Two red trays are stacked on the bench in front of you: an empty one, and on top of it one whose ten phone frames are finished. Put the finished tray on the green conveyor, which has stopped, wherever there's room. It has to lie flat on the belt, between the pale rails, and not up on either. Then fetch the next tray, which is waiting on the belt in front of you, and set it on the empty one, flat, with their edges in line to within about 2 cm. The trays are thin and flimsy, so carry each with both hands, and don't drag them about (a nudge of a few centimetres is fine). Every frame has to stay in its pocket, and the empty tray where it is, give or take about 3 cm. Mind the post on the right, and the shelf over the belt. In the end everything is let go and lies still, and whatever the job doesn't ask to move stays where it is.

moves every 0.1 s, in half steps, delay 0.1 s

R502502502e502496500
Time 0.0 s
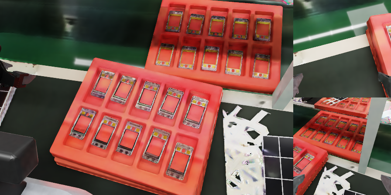C563 R556635297487558580599502515082e521604181 L389667361524583550588502453082e326579276

R507504503497500494500e508488500
R512510508494500489500e515474503
R515514514490498481500e525460505
R514518520488496478500e534448510
R513522528487492476500e542440517
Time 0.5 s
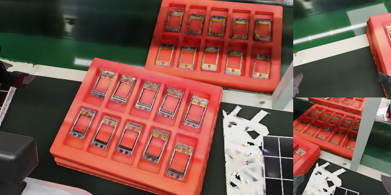C563 R559637299493562578599493515082e525599182 L389667361524583550588502453082e326579276

R509526535489490474500e548434526
R504532542489488472500e553430535
R491540549489486474500e558430546
R478546557492484477500e562434558
R460554560496480480500e564442569
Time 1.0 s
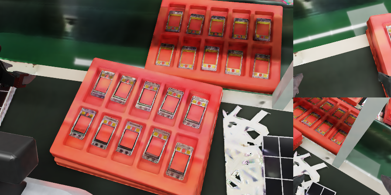C563 R562644312505568573592468524082e538583193 L389667361524583550588502453082e326579276

R440562562499480486500e564454580
R424570559500482492500e563468588
R406574554504482499500e562484592
R394580542505484507500e556502593
R386582530507490513500e552520590
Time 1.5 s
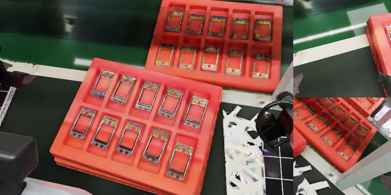C563 R545659327500563577585459533082e552576212 L389667361524583550588502453082e326579276

R381580516508498519500e544538583
R380576500507504525500e536554575
R385572485505510528500e528566562
R397568473504516530500e519574549
R407562462500522533500e511578537
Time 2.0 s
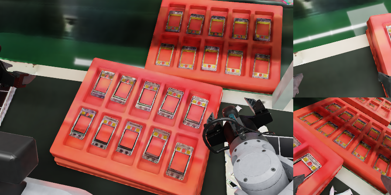C563 R522673329496556583592470524082e561586228 L389667361524583550588502453082e326579276

R424558451498528531500e502580522
R437552445495532529500e496578511
R449554434491534528500e489576496
R460552426487536527500e485568485
R467550423484536523500e482560479
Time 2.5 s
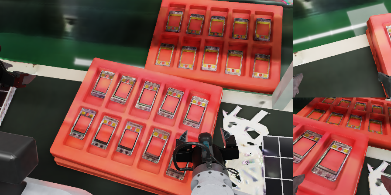C563 R509686318507557582600493496082e561604232 L389667361524583550588502453082e326579276

R475540429485532519500e481552477
R480532439486528515500e481540477
R486526448490524512500e484532481
R488518459492518510500e487522484
R491512475495510505500e492512489
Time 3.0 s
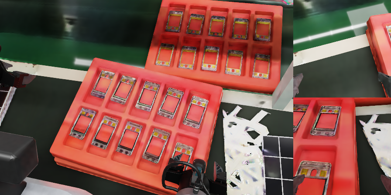C563 R505694302519567572596504471082e557615227 L389667361524583550588502453082e326579276

R494504491e497506496
hold
hold
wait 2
L502508500500500502500e501504504
L507530497503504507500e501514516
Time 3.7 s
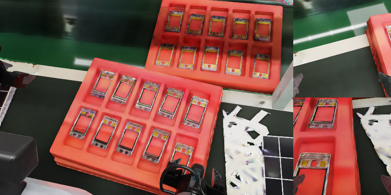C563 R504695300520568571594506468082e556616226 L389667361524583550588502453082e326580277

L522556488508506511500e502530530
L540578474508508511500e501550540
L553590457510508510500e504568542
L565588445513506506500e507582535
L574578429514502497500e510590522
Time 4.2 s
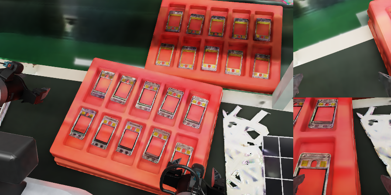C563 R504695300520568571594506468082e556616226 L395683358517579559585518451082e327591283

L573560423513494493500e511596504
L563548413510488490500e513596483
L551532415510484486500e513584469
L534520422505480485500e511568463
L521510439502482487500e510548466
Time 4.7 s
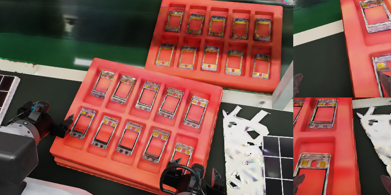C563 R504695300520568571594506468082e556616226 L409693339515568572592518464082e330612282

L513504461501488494500e506528477
L507502482e502512489
L505502493
hold
hold
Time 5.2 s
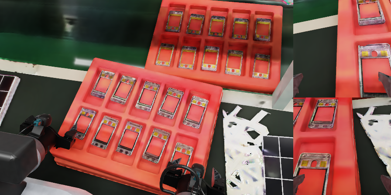C563 R504695300520568571594506468082e556617226 L411694335513567573594516469082e331618279

hold
R500504500500500500464 L502504500500500498465
R500508500500500500464 L502508502500500500465
R500510500500500500478 L498510502498502500478
R500510500500498500495 L498510502498502500495
R498508500 L497506505
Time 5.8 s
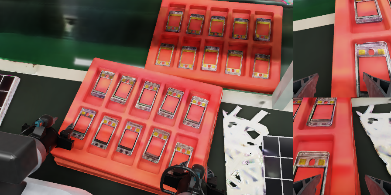C563 R504697300520568571595505468047e555617226 L411696334514568572594515468048e331619278

R500506502 L499506504
R498506502 L501506504
R498508500 L498508502
R498508500 L500508502
R498506500 L500508502
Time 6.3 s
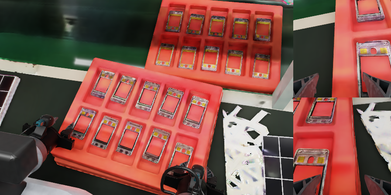C563 R504698300520568571595505468047e555618226 L411697335513568573594515468048e332620278

R500506500 L500508502
R498508500 L498508502
R498508500 L500506502
R498506502 L501506504
R500506502 L500506502
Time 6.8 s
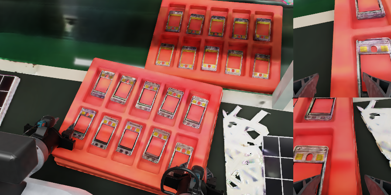C563 R504700300520568571595505468047e554619226 L412698335514568572594515468048e332620278

L498504502
hold
hold
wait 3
R498500500500502500460 L500502500500500500460
R500500500500502500460 L500502500500500500460
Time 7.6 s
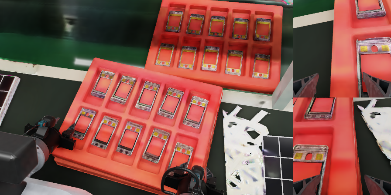C563 R504700301520568571595505468039e554619226 L412699335513568573594515468041e332621278

R500500500500500500467 L500500500500500500467
R500498500500500500473 L500500500500500500473
R500500500500500500473 L500500500502500500473
R500500500500500500473 L500500500502500500473
R500488500 L500488500
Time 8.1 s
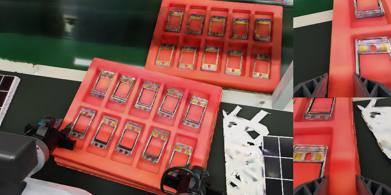C563 R504701301520568570594506468027e554619226 L412699335514567573594515468028e332621278

R500476500 L500476500
R500468500 L498468502
R500478500 L498478502
R500490500 L498490502
L498496502
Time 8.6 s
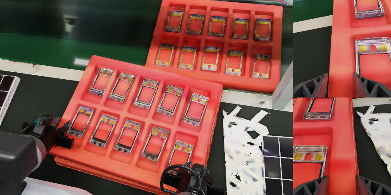C563 R504696301520568571595505468027e555618226 L412695335514567573594515468028e331618279

L498498502
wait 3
R494500511 L494498513
R490500522 L488498523
R487500529 L487498531
R487500531 L487498531
R487500531 L486498531
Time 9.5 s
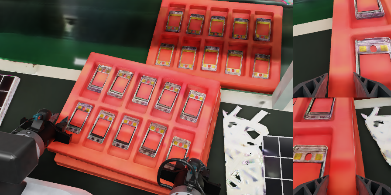C563 R502696305520568570595505468027e554621227 L410695340514567572594515468028e331616280

R489500529 L489498529
R489500529 L489500527
R489500529 L489500529
R489500530 L487498529
R488500533 L487498529
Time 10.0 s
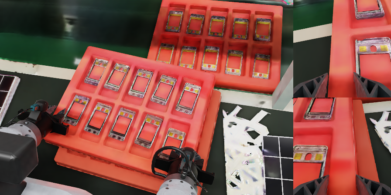C563 R499696311520568570595505468027e551627229 L407695346514567573594515468028e330614282

R488498533 L487498529500498500490
R491498530 L489498527
R491498530 L489498527
R489500530502498500490 L489500527
R490500532 L487500529
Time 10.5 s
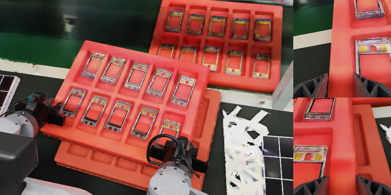C563 R497696317520568570595505468027e548632231 L404695351513568572594515469028e330612283

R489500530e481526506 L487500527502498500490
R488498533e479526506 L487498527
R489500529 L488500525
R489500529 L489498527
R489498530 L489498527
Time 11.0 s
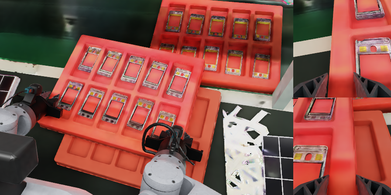C563 R494696325519568571595505469027e544638234 L401695358513567573594515469028e330612284

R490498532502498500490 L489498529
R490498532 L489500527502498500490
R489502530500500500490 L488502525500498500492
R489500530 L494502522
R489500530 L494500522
